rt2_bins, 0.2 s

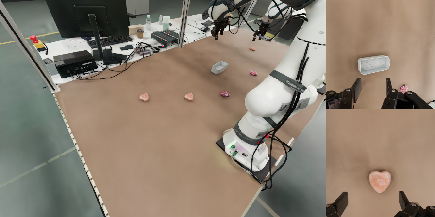R 534 -653 105, -1 -1 -100, -23 -97 1, 88. L 531 132 299, 1 -49 -87, 0 -87 49, 46. Camera -2 1097 673, 48 -46 -75, -63 -78 8

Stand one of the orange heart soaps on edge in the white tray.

0 128 126 122 128 128 126 0 127 122 125 125 128 128 121
